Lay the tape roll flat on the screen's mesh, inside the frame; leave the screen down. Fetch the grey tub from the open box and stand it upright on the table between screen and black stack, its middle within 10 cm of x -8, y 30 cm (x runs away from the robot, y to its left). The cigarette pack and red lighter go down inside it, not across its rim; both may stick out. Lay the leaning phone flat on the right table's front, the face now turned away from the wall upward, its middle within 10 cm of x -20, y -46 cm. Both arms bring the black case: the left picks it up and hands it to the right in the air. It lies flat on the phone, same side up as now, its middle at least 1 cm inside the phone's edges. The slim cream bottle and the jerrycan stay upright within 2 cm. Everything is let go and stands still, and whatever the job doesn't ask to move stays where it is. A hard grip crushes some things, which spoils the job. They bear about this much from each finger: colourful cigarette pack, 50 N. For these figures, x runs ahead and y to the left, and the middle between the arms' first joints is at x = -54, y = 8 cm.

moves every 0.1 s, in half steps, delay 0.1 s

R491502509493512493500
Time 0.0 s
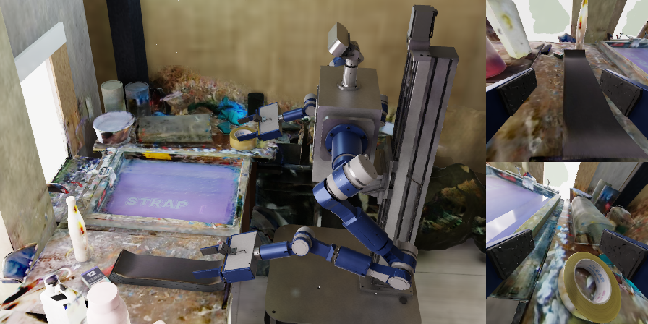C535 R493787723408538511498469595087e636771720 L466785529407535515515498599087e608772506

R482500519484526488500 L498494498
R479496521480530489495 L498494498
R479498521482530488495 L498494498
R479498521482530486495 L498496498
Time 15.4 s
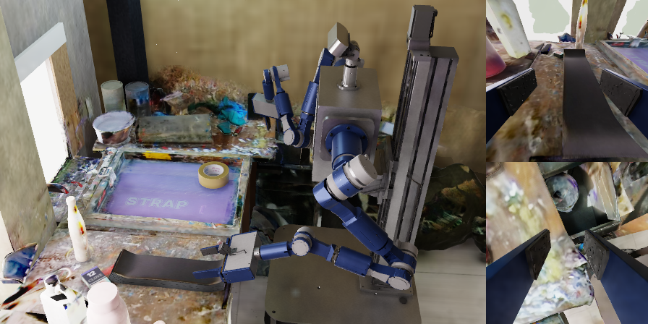C535 R534804751513596526589500454043e548768676 L466786529407535515515498599087e608772506

R531516522500514500500
R518510512500506500500
R514506510500504500494
R516508512500506500494e515518522
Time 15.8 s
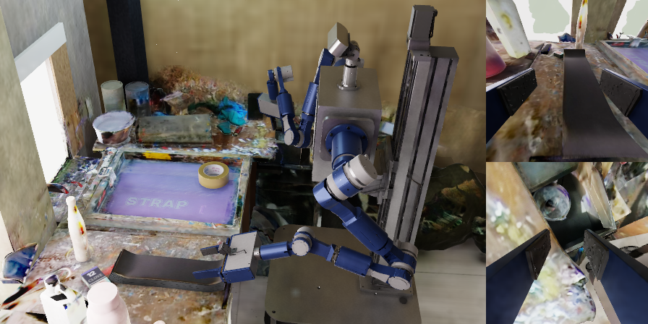C535 R541807756516596525584500446042e549770680 L466786529407535515515498599087e608772506

R516508512500508500500e520520525
R514506510
R509504507500504500500
R509504505
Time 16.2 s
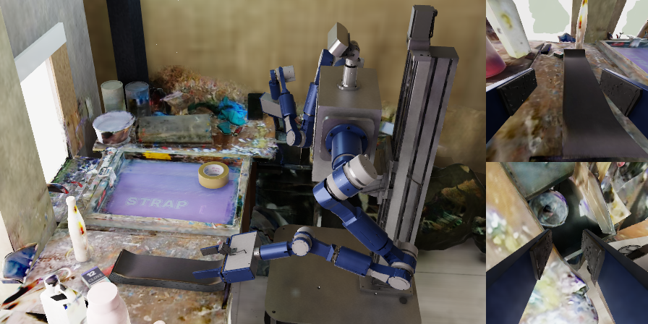C535 R544808758517595525582501442037e552773684 L466786529407535515515498599087e608772506

R507504505500504500500e519514518
R507504505e521518521
R509504507502502500500
R507504505
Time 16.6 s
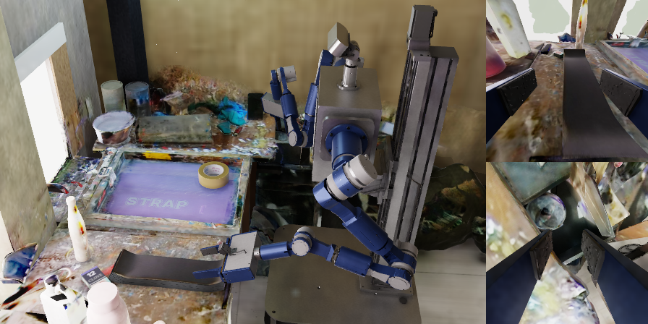C535 R546809759517595524580501440037e554775687 L466786529407535515515498599087e608772506

R502502502
Re505504509
Re505504509
hold
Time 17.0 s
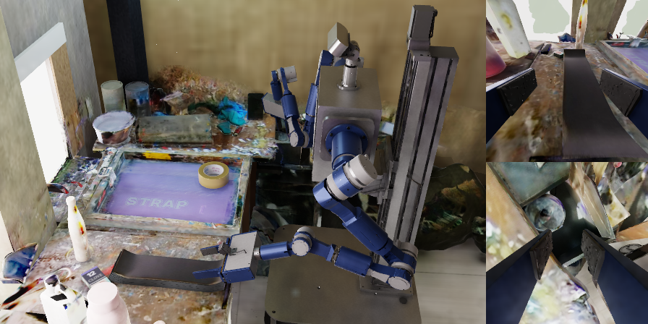C535 R546810760518595525580501439037e556776687 L466786529407535515515498599087e608772506

hold
hold
R510518517500494500500
R521536533500486500500
R528544540500484498494
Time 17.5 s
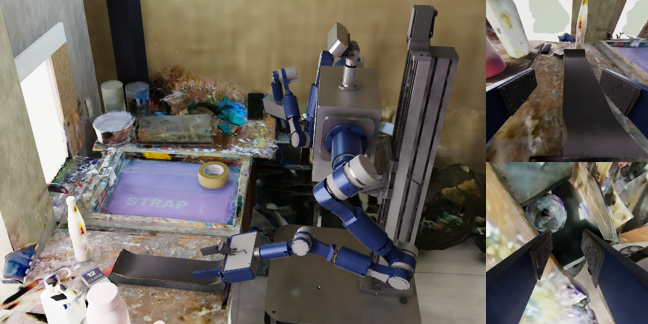C535 R547812762516595525582501442037e559778689 L466786529407535515515498599087e608772506

R526544541500482500494e566532539
R524544541500484500495e575532544
R523538537500486498500
R516526524500490500500
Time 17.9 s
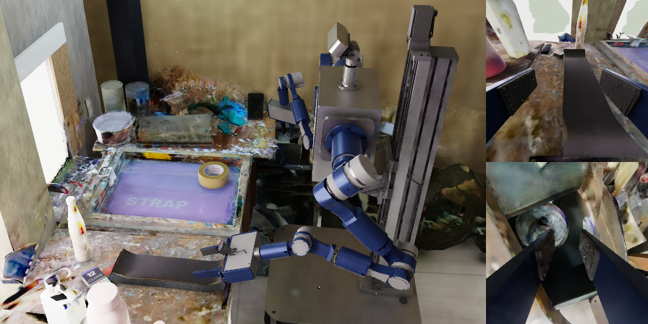C535 R552820769514595527588501452031e569783695 L466786529407535515515498599087e608772506

R508526513e543512518
R505528505500496500500e547510520
R505526505
R503520504
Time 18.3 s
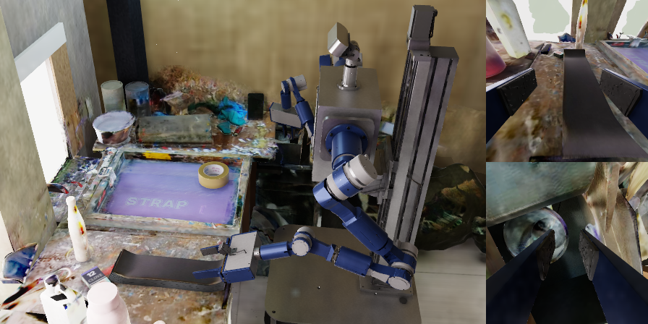C535 R554827773512595527590501456031e578785698 L466786529407535515515498599087e608772506

R502514502
R502512502e531506520
R500512500e536506523
R502510500
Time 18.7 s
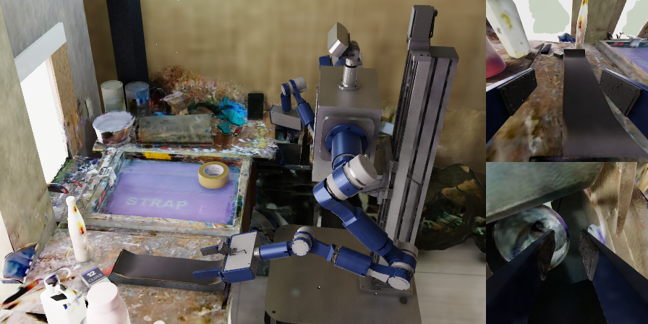C535 R554830774512595528590501456030e582786699 L466786529407535515515498599087e608772506

R502510500
R502510500
R500510500e520502513
R500506500e523502519
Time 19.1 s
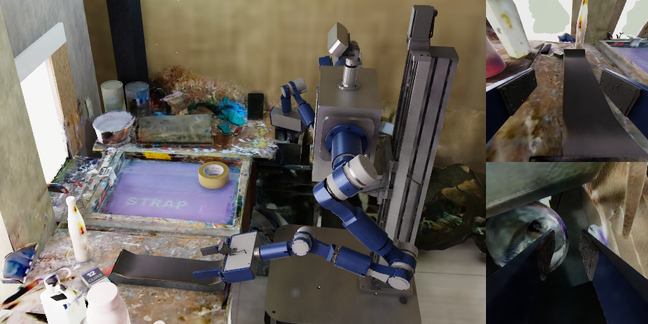C535 R554832774512595528590501457030e584786700 L466786529407535515515498599087e608772506

hold
hold
hold
hold
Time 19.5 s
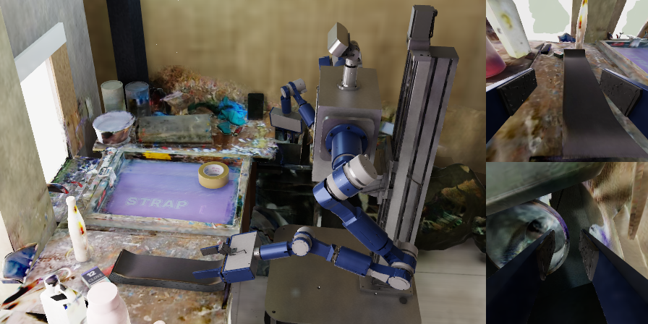C535 R554832774512595528590501457030e587786702 L466786529407535515515498599087e608772506

R500500500500498500470
R500500498500498500470
R500500500500500500492
R500500500500500500493
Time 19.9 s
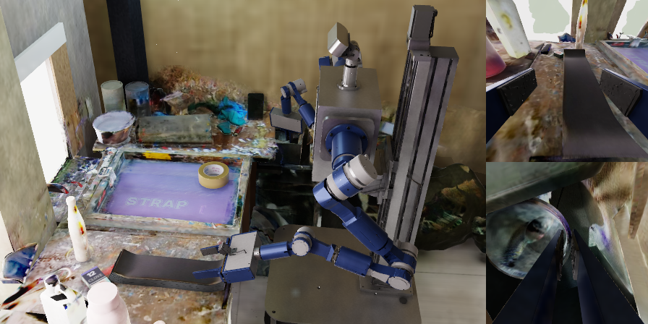C535 R554832774512595528590501457008e587786702 L466786529407535515515498599087e608772506

R500500500500500500493
R500500500500500500493
R499498482500514500493
R499496464500530500493
R498496458498534500493
R499494462500536500493
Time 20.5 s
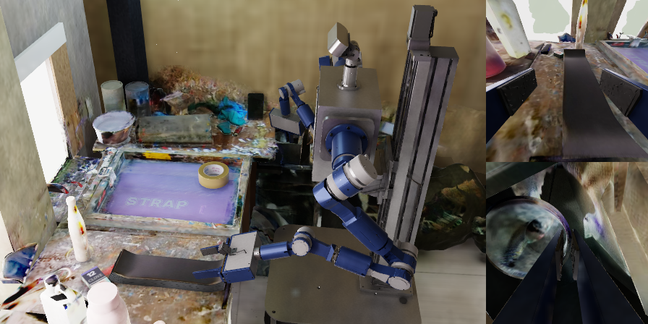C535 R555832770515595526585501448008e584786699 L466786529407535515515498599087e608772506

R499494468500536500493
R500494472500536500493e475496493
R503494477500538500493e476496501
R506494483500536500493
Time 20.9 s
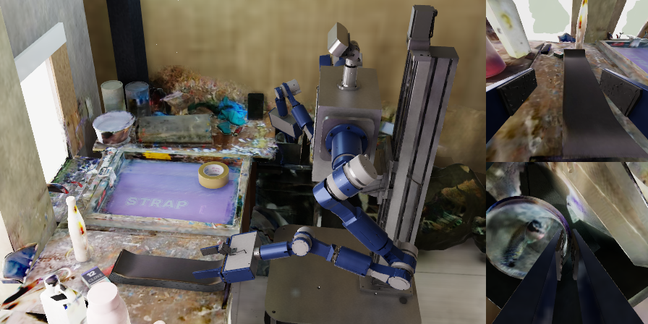C535 R555831762522595520565501424008e577784695 L466786529407535515515498599087e608772506

R504486485500532500493
R504478485500528500493
R501456492500516500493
R500436498e485500538
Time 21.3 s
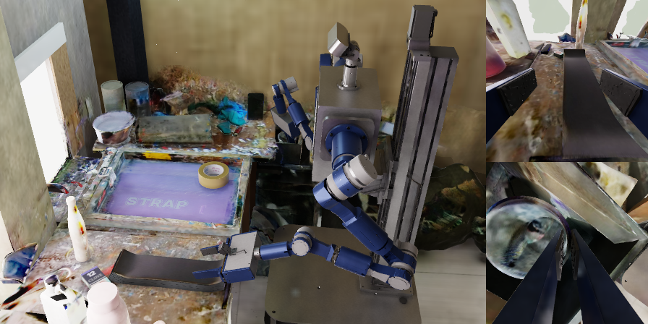C535 R556828759526595515548501412008e572783695 L466786529407535515515498599087e608772506

R496424503507506503493e491500536
R494418503515510506493
R494414501524514511493
R492410501528518512493
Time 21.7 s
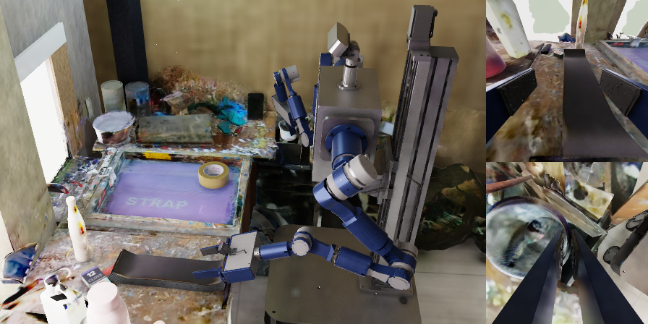C535 R555811759524595520541509409008e568782701 L466786529407535515515498599087e608772506

R496448501517512508493
R498486500505504503493
hold
hold
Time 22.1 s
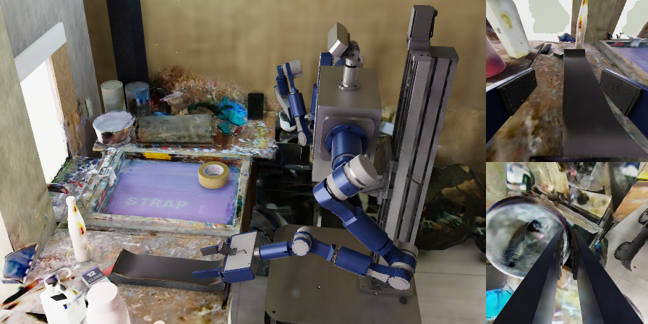C535 R554802759521593528535520408008e565782701 L466786529407535515515498599087e608772506

hold
R476494485500490500493
R450490473500480500493
R441488466500476500493
R443488466500476500493
R443488466500476500493
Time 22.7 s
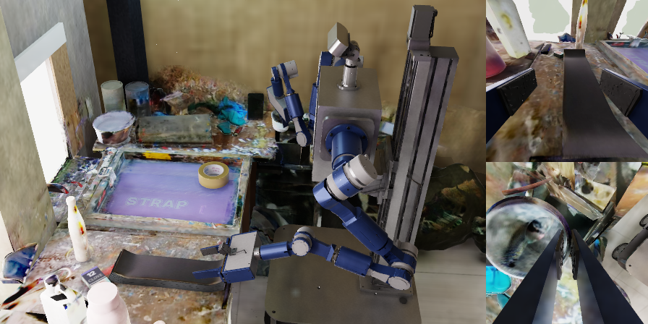C535 R545800754517593531547520414008e563780698 L466786529407535515515498599087e608772506

R441488466500476500493e478486471
R443488466500476500493e477486469
R444488463500476500493
R446488461500474500493
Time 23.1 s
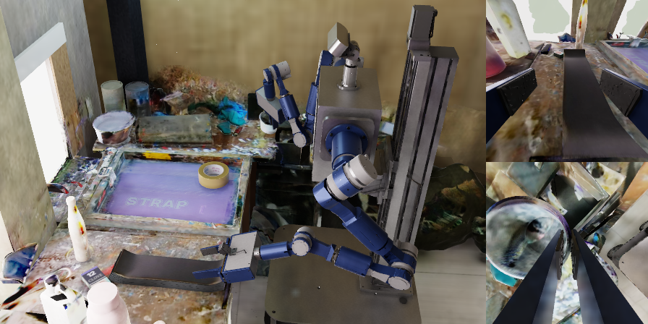C535 R533797746512593534561520423008e559778693 L466786529407535515515498599087e608772506

R448488461500474500493
R450488459500474498493
R451488454500474498493
R455488452500472498493
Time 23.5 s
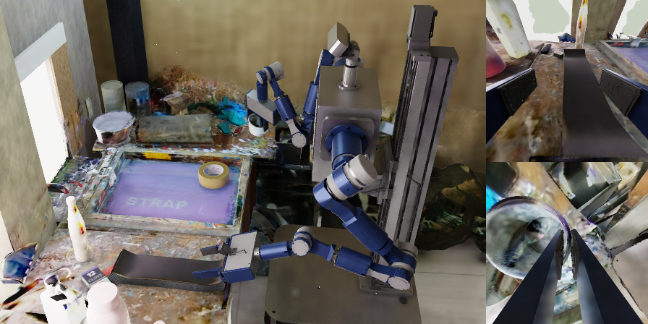C535 R523795739507593535573519435008e557776690 L466786529407535515515498599087e608772506

R456488450500472498493
R460486447500470498493
R462486447498470498493
R462488445498470498493e494486469
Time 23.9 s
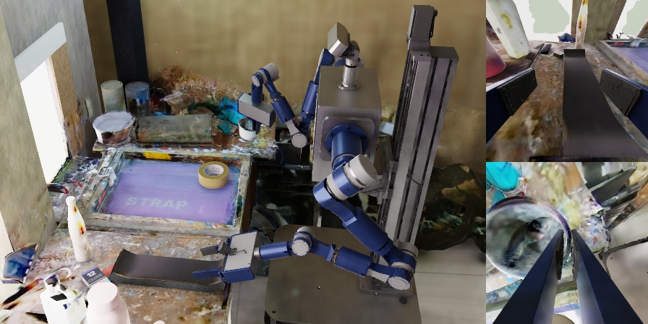C535 R513792727500593536587518454008e554774686 L466786529407535515515498599087e608772506

R464488443500470498493e493486467
R464486443500470498493
R464486445500470498493
R464488443500470498493
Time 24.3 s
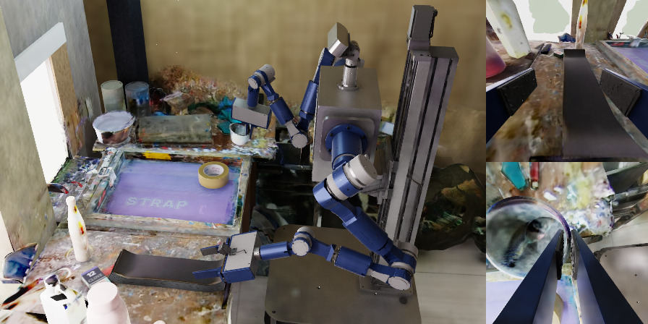C535 R505789715493594534595516475008e553771681 L466786529407535515515498599087e608772506

R464488443500470498493
R464488443500468498493
R466488442500468498493
R470490442500470498493
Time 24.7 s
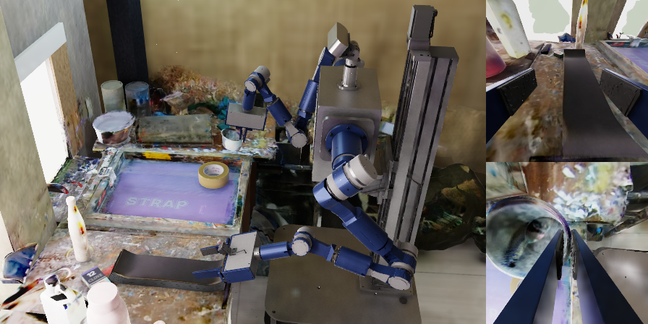C535 R498787705489594532599514494008e551769678 L466786529407535515515498599087e608772506

R471492439500470498493
R473492437500468498493
R475492437500468498493
R479496436502468498493e504488473
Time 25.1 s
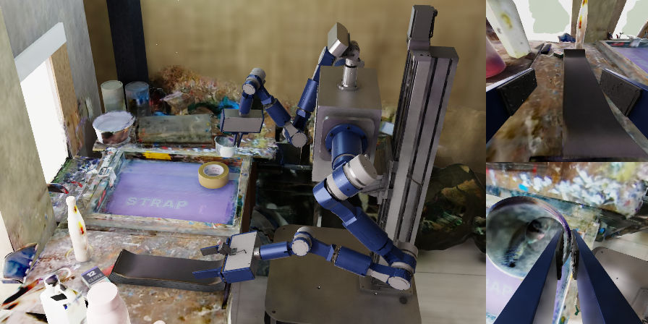C535 R491786690482594528597512520008e549766674 L466786529407535515515498599087e608772506

R481498436502468498493e506490473
R483498434502468500494
R486498433502466500494
R488500433502466498493
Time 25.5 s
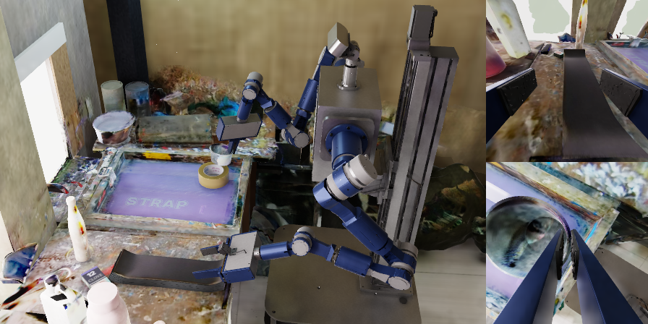C535 R487785679478594525591511540008e550764670 L466786529407535515515498599087e608772506

R488502433502468498494
R486500431502468500494
R486500431502468500494
R488500433502466498494
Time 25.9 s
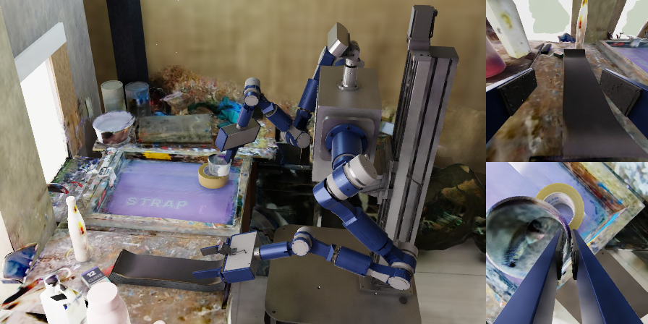C535 R484785662473594520577509563008e551762667 L466786529407535515515498599087e608772506

R488500433502466498494
R488500431502468500494
R488500431502468500494
R488500433502468500494
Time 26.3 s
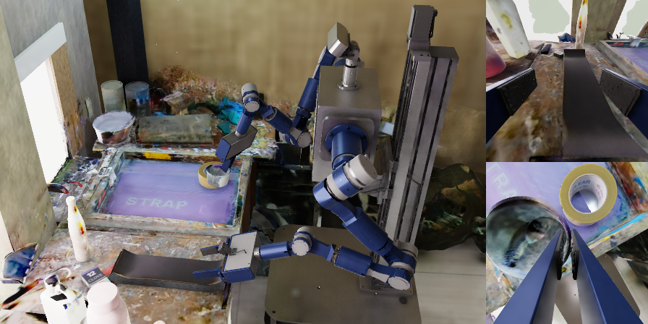C535 R482786648470594514559507580008e550759664 L466786529407535515515498599087e608772506

R488500433502468500494
R488500433502466498494
R488500431502466498494
R488500431502468500494
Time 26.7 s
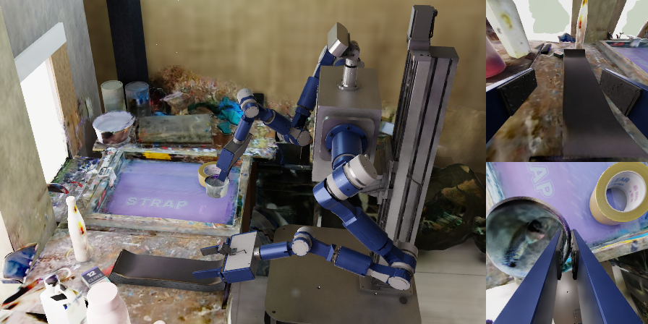C535 R479786634468594508537505593008e549756661 L466786529407535515515498599087e608772506

R488500433502468500494
R486500433502468500494
R486500433502468498494
R488500431502468498494
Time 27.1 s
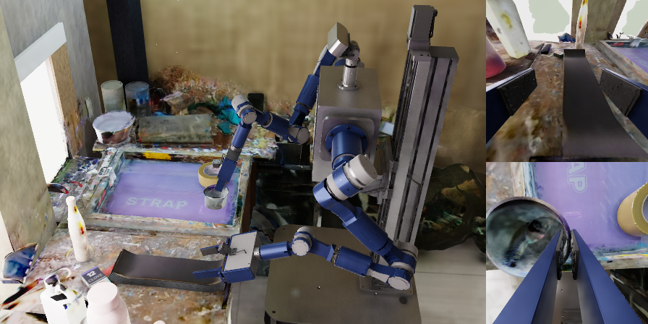C535 R476786621467595502517503598008e547752658 L466786529407535515515498599087e608772506

R488498431502468500494
R488498433502466500494
R488500433502466500494
R488502433502470498494e492454473
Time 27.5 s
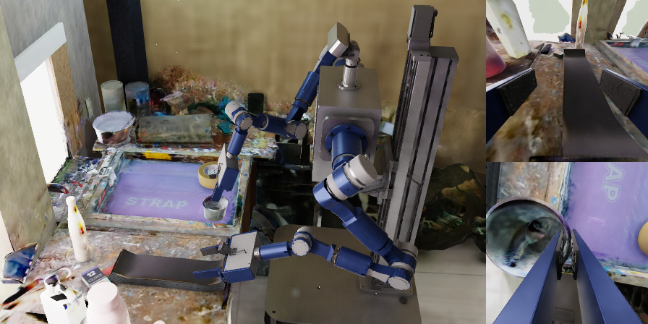C535 R473787605469595495489501599008e544744653 L466786529407535515515498599087e608772506

R491502435502470498494e490448473
R492512441502476500494
R491524449502480500494
R495534462502488500494
